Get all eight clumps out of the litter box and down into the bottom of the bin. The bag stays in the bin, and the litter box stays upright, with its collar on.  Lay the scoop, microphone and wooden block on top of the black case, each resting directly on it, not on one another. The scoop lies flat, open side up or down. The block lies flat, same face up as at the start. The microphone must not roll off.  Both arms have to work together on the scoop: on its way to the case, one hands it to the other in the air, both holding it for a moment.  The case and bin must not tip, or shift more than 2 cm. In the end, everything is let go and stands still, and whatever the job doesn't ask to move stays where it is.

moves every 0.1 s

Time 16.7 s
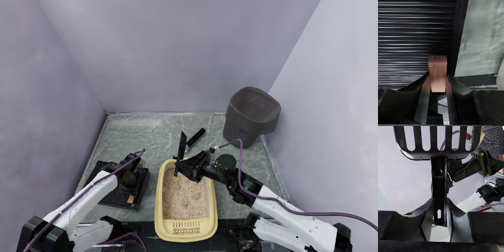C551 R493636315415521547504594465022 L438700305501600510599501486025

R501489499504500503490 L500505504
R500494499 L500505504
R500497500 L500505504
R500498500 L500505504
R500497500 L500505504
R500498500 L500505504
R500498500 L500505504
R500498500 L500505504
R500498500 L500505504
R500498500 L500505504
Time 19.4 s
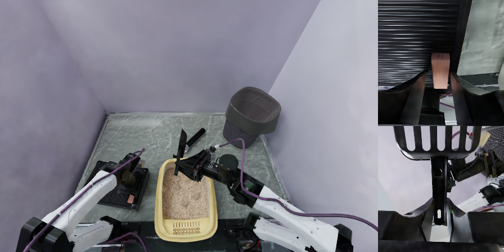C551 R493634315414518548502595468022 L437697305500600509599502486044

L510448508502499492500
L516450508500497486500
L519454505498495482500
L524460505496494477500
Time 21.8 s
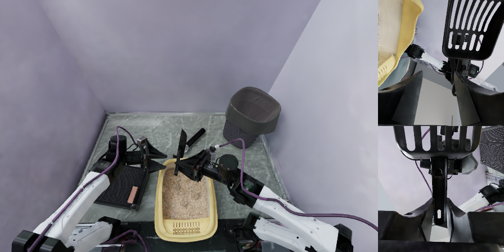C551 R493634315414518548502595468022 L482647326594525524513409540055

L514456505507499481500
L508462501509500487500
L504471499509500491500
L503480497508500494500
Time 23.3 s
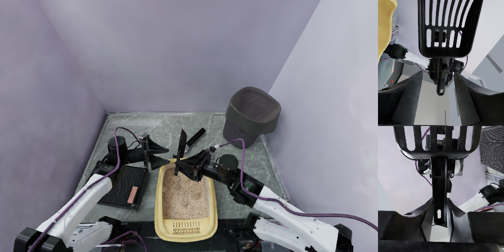C551 R493634315414518548502595468022 L484640327596512527500408539055

L501490497507501499500
L501490497506501499500
L501490497506501499500
L501490497506501499500
L501490497506501499500
L501490497506501499500
L501490497506501499500
L500491497506501499500
L500492499505501499500
L500494500504500499500
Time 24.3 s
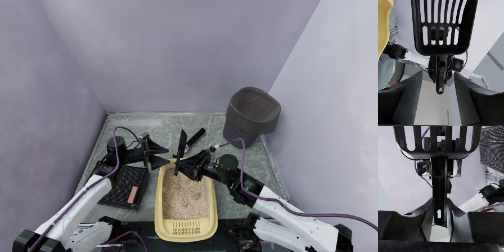C551 R493634315414518548502595468022 L484638326596510527500407536055

L500496500
L500497500
hold
hold
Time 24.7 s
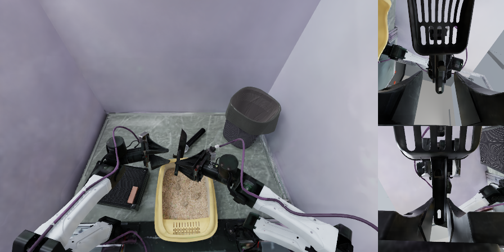C551 R493634315414518548502595468022 L484637326596509527499406534055

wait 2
L504500500
L508500500
L516501500
L520501501
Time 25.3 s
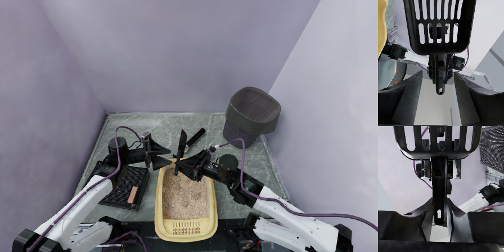C551 R493634315414518548502595468022 L488637325596508525500405532055

L518502504
L516503507498497500500
L513503510497497500500
L512502509497497500500
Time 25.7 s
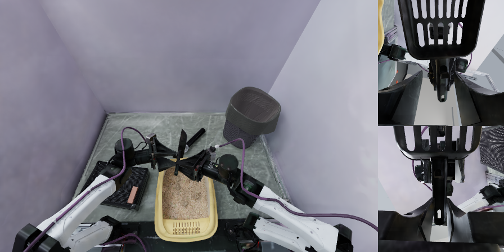C551 R493634315414518548502595468022 L493638324597509524501405532055

L511501508498497500500
L510499508498497500500
L507497508
L507497508
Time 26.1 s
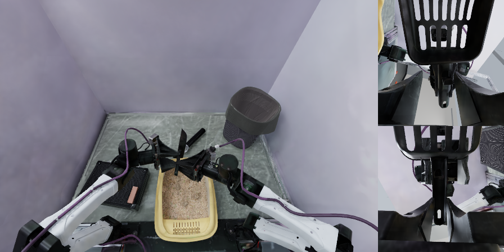C551 R493634315414518548502595468022 L495638324596510525501405532055

L508497508
L507497507
L505497507
L502496508
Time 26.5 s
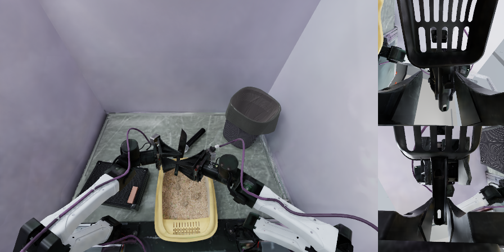C551 R493634315414518548502595468022 L497639324596510525501406533055

L501496508
L501497506
L500498504
L500498504
L500498504
L500498504
L500498504
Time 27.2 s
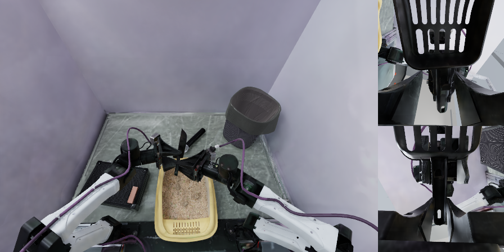C551 R493634315414518548502595468022 L497638325596510526501406533055

L500499504
L500500503
L500500502
hold
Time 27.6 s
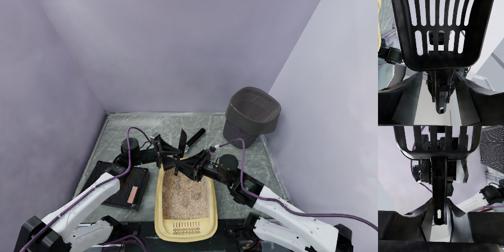C551 R493634315414518548502595468022 L497638325596510526500406534055

L500499501500500500460
L500500501500500500460
L500500501500500500460
R500498500 L499503500499500501479
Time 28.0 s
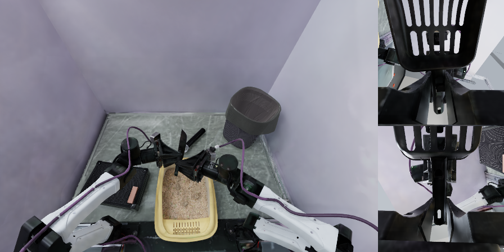C551 R493634315414519548503595468022 L497637326596509527500406533022

R500498500 L499503500499500500479
L499503500499500500479
L500503500
L500503500
L499503500
L499503500
L500503500
L500503500
L500503500
L499503500
L499503500
L499503500
L500503500
L500503500
L499503500
L500503500
L500503500
L499503500
L499504500
L500504500
L500504500
L499504500
L499504500
L499504500
L500504500
L500504500
L500504500
R500499500500500500540 L500504500
R500500500500500500540 L500504500
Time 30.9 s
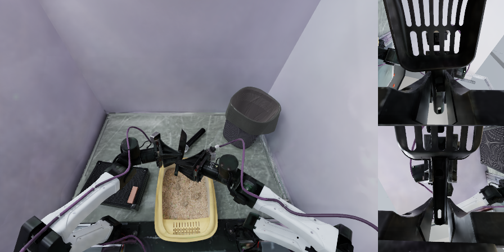C551 R493633315414517548501595469041 L497637326596509527499406533022

R500500500500500500536 L500504500
R500507500497500498500 L499503500
R500512500496500496500 L499503499
R500515500495500495500 L499503499
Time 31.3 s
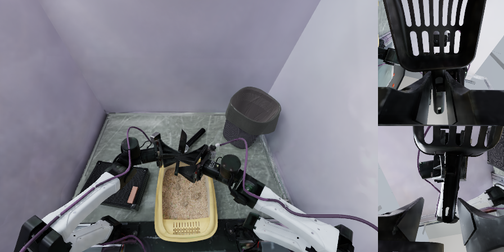C551 R493630315414512549498596472061 L497637326596509527499406533022

R500516500495500495500 L499503499
R505516499495500493500 L494503499
R511515498496499492500 L488502500
R521517494497497488500 L476504498499500502490
R530521492497495484500 L464505497498499504490
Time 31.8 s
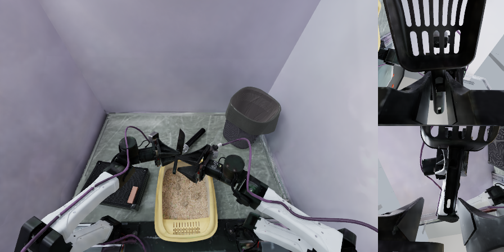C551 R496629315414512549498596473061 L494637328595509529499406534022

R533529489499492478500 L456508492497497508490
R530535485499489473500 L454512487495496511490
R519536484497489476500 L468512485495499510490
R514545482497488473500 L471517484492497513490
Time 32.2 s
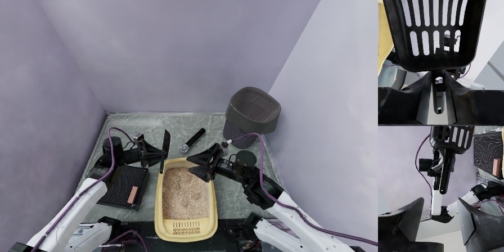C551 R504630314414521547512597479061 L481639328592518536503407538022

R513552481497487471500 L471518484491495516490
R515554482499486469500 L464517483490492520490
R516554483500485467500 L459515483491489522490
R515555482500485467500 L459519482490489523490
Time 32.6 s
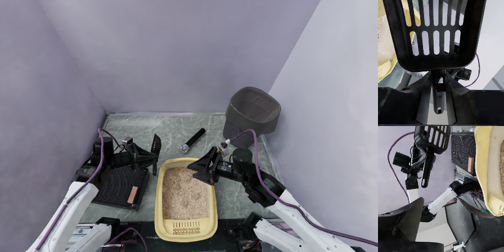C551 R507639311417537540535593487061 L470643326583535543513412546022

R514554481499485466500 L459525481487488524490
R511551480500485466500 L459527480486488524490
R507549480500486466500 L458525479486488524490
R503547480501486466500 L458523478487488524490
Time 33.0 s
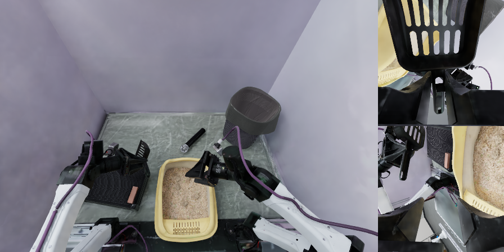C551 R506648308423555533557582498061 L458650324566557548523423559022

R502546482501488466500 L458522478488488524490
R502544484502489465500 L458521478488488524490
R503542486502489465500 L458520479487488524490
R506547487503490464500 L457519480487488524490
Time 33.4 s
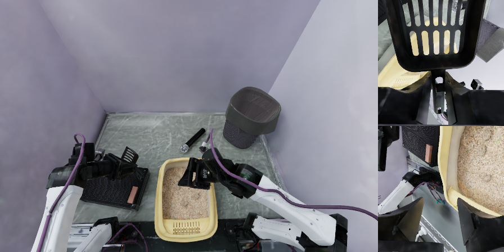C551 R500656304434570528575566511061 L446656321545575549529436571022

R510551488504490463500 L457518480487488523490
R513559489502491465500 L458518481487488522490
R515561492501493467500 L460516481488488521490
R518552495500495472500 L468512484490491518490
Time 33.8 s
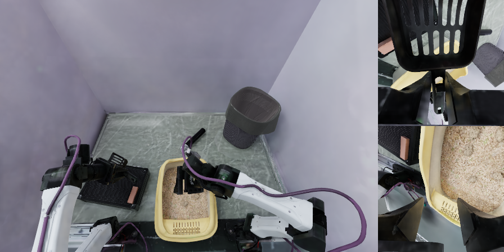C551 R496668302450582527586546521061 L434662318523586545530450581022

R519553495498496474500 L469512485490491517490
R519556495496497475500 L469513485491491517490
R518559495495498476500 L469514486491491516490
R519564494493498475500 L467520485490490516490
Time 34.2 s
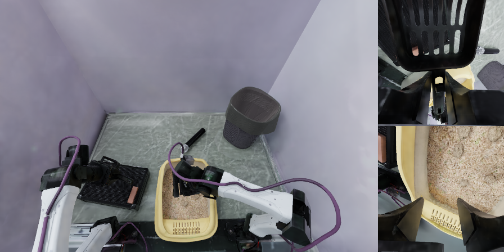C551 R495680303461588526591534522061 L426665316506591541530459586022

R521562493492498475500 L466527484489489517490
R522556493492498477500 L469530483489490515490
R524555492491498476500 L466533484489489517490
R525555491491498475500 L463532486490488518490
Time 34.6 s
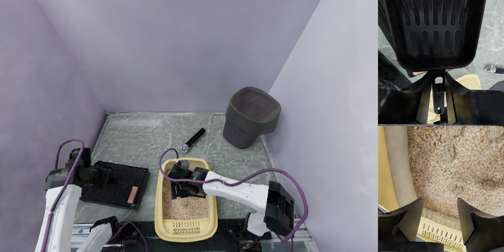C551 R495695303473594522595522521061 L418674313490594532527472592022

R526547490491498477500 L467526488492489516490
R526542489491499477500 L466528488492488516490
R526535490492499479500 L466529488492488517490
R525527490493499481500 L471526489493489514490
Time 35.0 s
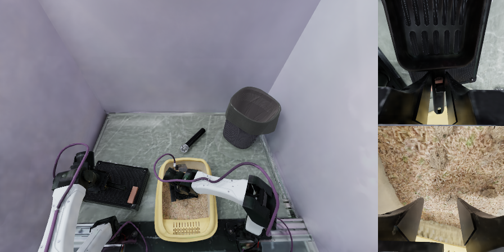C551 R496707302485597517597512521061 L410683311475594524522481596022

R524520490492500483500 L476526490493491512490
R524513489492500485500 L480524492495492510490
R523509489492501486500 L483526492495493509490
R525509488491501486500 L487520491495495507490
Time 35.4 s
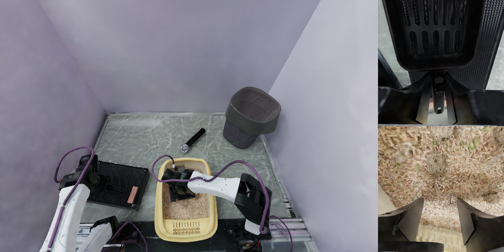C551 R495710303488598515597509521061 L406690310467592519518486597022

R526508487492501486500 L489516493497496505490
R526507487492501487500 L492513494497497504490
R526505487492501487500 L494515493497498503490
R526505487492500487500 L495514492496498503490
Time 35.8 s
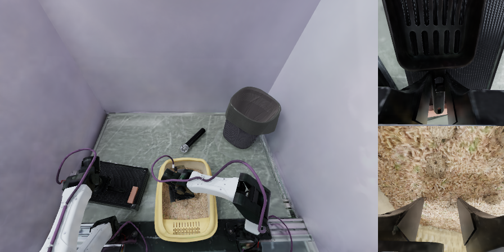C551 R495710303488598515597508521061 L405693310465591520517486598022

R526505487492500487500 L495514491496498503490
R526505487492501487500 L495511491496498502490
R526505487492501487500 L496511491496498502490
R526505487492501487500 L496511491496498502490
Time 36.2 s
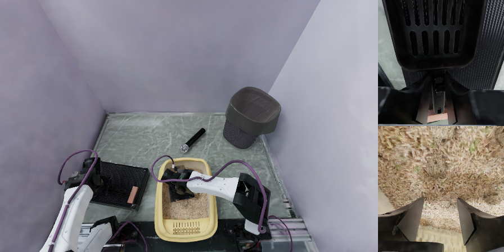C551 R495710303488598515597508521061 L404696311464591520517485597022

R527505487492500487500 L496511490496498502490
R527505487492500487500 L497509490496498502490
R527505487492501487500 L496506490496498502490
R527505487492501487500 L496504490496498502490
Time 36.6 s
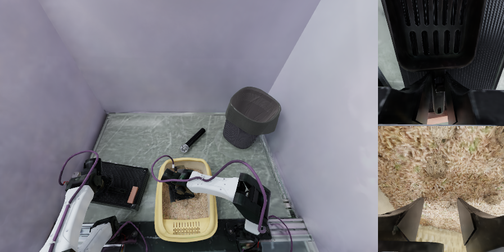C551 R495710303488598515597508521061 L404697311464591520517485597022

R527505487492501487500 L497504490495498502490
R527505487492501487500 L497504489495498502490
R526505487492500487500 L497504489495498502490
R527505487492500487500 L497504489496498502490
R527505487492501487500 L497504489495499502490
R527505487492501487500 L497504489495499502490
R527505487492501487500 L497504489495499502490
R527505487492501487500 L497504489495499502490
R527505487492500487500 L497504489495499502490
R527505487492500487500 L498504490496499501490
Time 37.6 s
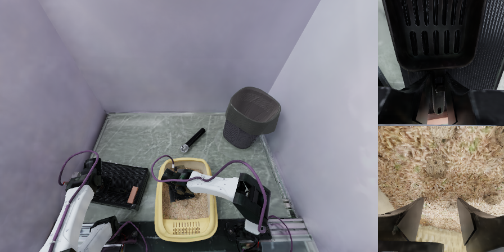C551 R495710303488598515597508521061 L404697310463591519516486598022

R527505487492501487500 L499504490496499501490
R526505487492501487500 L500503492497499500490
R527505487492501487500 L500501494
R527505487492500487500 L500501495
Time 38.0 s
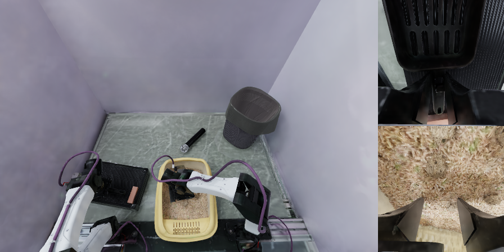C551 R495710303488598515597508521061 L403698309462591517516488598022

R527505487492500487500 L500501495
R527505487492501487500 L500501495
R527505487492501487500 L500501495
R527505487492501487500 L500501495
R527505487492501487500 L500501495
R527505487492500487500 L500501495
R526505487492500487500 L500501496
R527505487492501487500 L500501497
R526505487492501487500 L500500497
R527505487492501487500 L501501497
R527505487492500487500 L501501497
R527505487492500487500 L501501497
R527505487492501487500 L501501497
R527505487492501487500 L501501497
R527505487492501487500 L501501497
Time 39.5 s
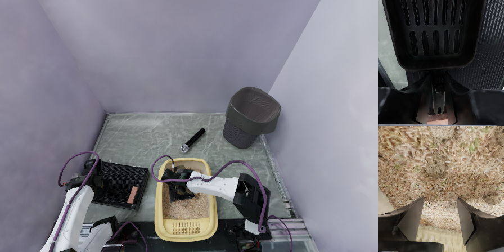C551 R495710303488598515597508521061 L403698309462591517515488598022

R527505487492501487500 L501501498
R527505487492500487500
R527505487492500487500
R527505487492500487500
R527505487492501487500
R527505487492501487500
R525505487492501488500
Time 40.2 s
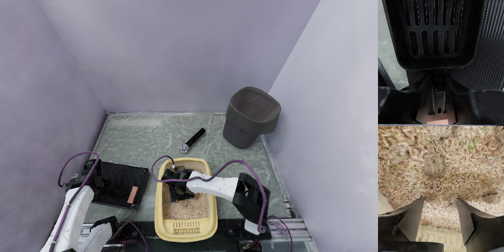C551 R496711302489598514598507521061 L403698308462591517515488598022

R524504488493501488500
R524503489493501489500
R524503489493501489500
R524503489493500489500
R524503489494500489500
R524503489494500489500
R524503489494501489500
R524503489494501488500
R524503489494501489500
R524503490494501489500
R524503490494501489500
R524503490494501489500
R524503489494501489500
R524503489494501489500
R523503490494500489500
R522503490494500490500
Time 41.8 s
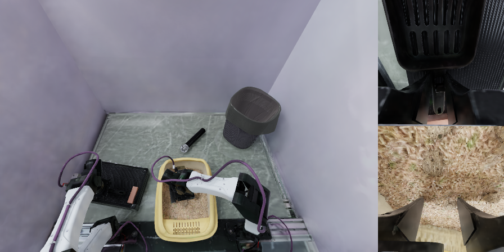C551 R496711302490599513598507521061 L403698308462591517515488598022

R521503491494500490500
R520503490495500490500
R520503490495500490500
R520503490495500490500
R520502492495501491500
R520502492495501491500 L500500500500500500524
R520502491495501491500 L500500500500500500524
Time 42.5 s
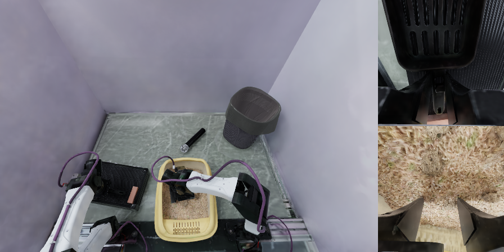C551 R497711302491599513598506521061 L403698308462591516515489598033

R520502491495500490500 L500499500500500500523
R520502491495500490500 L499497502
R520502491495500491500 L499497502
R520503491495501491500 L499497502
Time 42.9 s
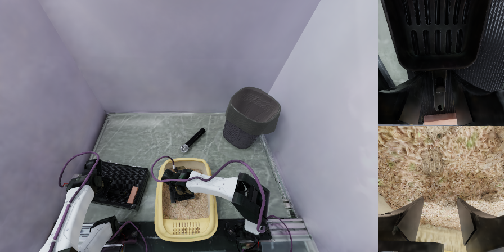C551 R497711302491599513598506521061 L404699308463591515515490598045

R520503491495501491500 L499498501
R521503490495501490500 L499498501
R521503490495500490500 L499498501
R521503490495500490500 L499498501
R521503491495501490500 L499498501
R521503491495501490500 L499498501
R521503492495501491500 L499498501
R520503491495501491500 L499498501
R520503491495500491500 L499498501
R521503490495500490500 L499498501
R521503491495500490500 L499498501
R521503491495501490500 L499498501
R521503491495501490500 L499498501
R520503491495501490500 L499498502
R521503491495500490500 L499498503
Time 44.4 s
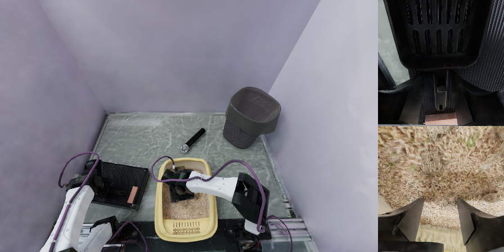C551 R497711302491599513598506521061 L404699307463592515515490598045

R520503491495500491500 L499498503
R520502491495501491500 L499498503
R520502491495501491500 L499498503
R521502491495501490500 L499498504
R521502491495500490500 L499498504
R520502491495500491500 L499498504
R520502491495500491500 L499498504
R520502491495501491500 L499498504
R520502491495501491500 L499498504
R520502491495501491500 L499498503
R520502491495500491500 L499498503
R522502490495500490500 L499493503
R523502489494500489500 L499488503
R526502488493501488500 L499476503
R529502487493501487500 L499465504
R531501485492501486500 L499454504
R531501484492500486500 L500454501
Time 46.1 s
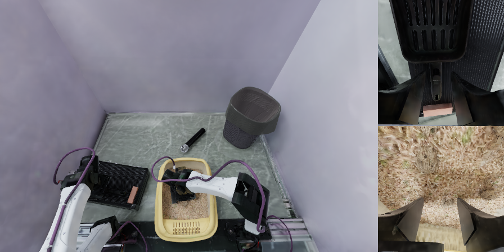C551 R498711301494599511598504521061 L403689309462591517515488598045

R530501485493500486500 L501466497
R528500487493500487500 L502473494
R526500488494501488500 L502478493496500499500
R525500489494501488500 L502477496
